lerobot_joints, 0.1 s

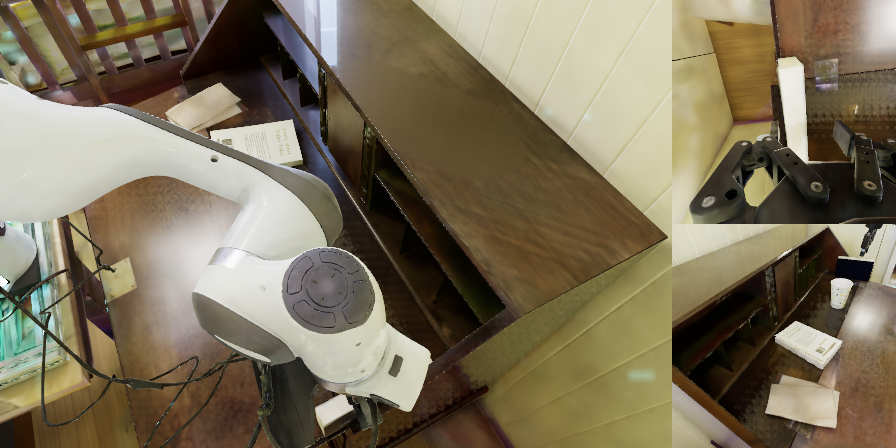R joints -51 44 4 -69 2 119 -43, 526 -570 132, 10 -2 -99, 9 100 -1, 64. Camera 435 -695 778, 24 50 -84, 90 -43 0
{"j1.pos": -50.7, "j2.pos": 43.8, "j3.pos": 3.5, "j4.pos": -69.2, "j5.pos": 1.6, "j6.pos": 118.9, "j7.pos": -43.0, "grip.pos": 73}

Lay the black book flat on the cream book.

{"j1.pos": -52.8, "j2.pos": 47.8, "j3.pos": 5.7, "j4.pos": -63.4, "j5.pos": 2.6, "j6.pos": 116.9, "j7.pos": -50.8, "grip.pos": 73}
